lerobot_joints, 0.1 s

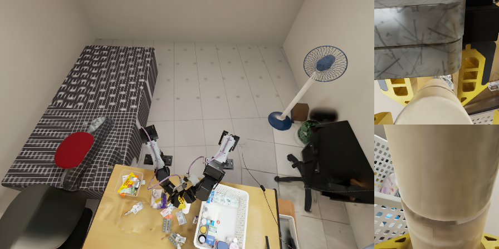R joints 25 79 31 52 -26 -34, 332 4 242, 63 78 7, 61 -54 58, 35. L joints -25 90 104 -74 20 106, 299 24 288, 27 -51 -82, -60 57 -56, 63. Camera 482 18 1269, -54 -3 -84, -6 100 0
{"right_j1.pos": 25.4, "right_j2.pos": 78.7, "right_j3.pos": 30.9, "right_j4.pos": 52.3, "right_j5.pos": -26.0, "right_j6.pos": -33.6, "right_grip.pos": 38, "left_j1.pos": -25.2, "left_j2.pos": 90.2, "left_j3.pos": 103.8, "left_j4.pos": -73.9, "left_j5.pos": 20.4, "left_j6.pos": 106.1, "left_grip.pos": 66}

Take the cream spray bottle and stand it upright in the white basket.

{"right_j1.pos": 25.4, "right_j2.pos": 78.7, "right_j3.pos": 30.9, "right_j4.pos": 52.3, "right_j5.pos": -26.0, "right_j6.pos": -33.6, "right_grip.pos": 34, "left_j1.pos": -25.8, "left_j2.pos": 89.8, "left_j3.pos": 101.3, "left_j4.pos": -70.5, "left_j5.pos": 20.2, "left_j6.pos": 104.3, "left_grip.pos": 60}
